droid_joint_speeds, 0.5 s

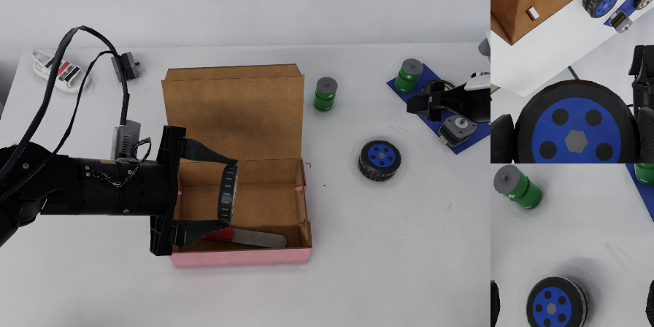R joints -13 100 -70 44 47 -44, 423 -283 146, 49 39 -78, 18 -92 -34, 83. L joints -21 73 -50 -63 50 -56, 236 44 227, 22 -81 -55, 84 -12 53, 70. Camera 5 1 706, 49 2 -87, 1 -100 -2

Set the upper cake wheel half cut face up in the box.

[0.02, -0.33, 0.29, 0.22, 0.12, 0.10, 0.06, -0.08, 0.12, -0.06, -0.20, 0.05, -0.18, 0.67]
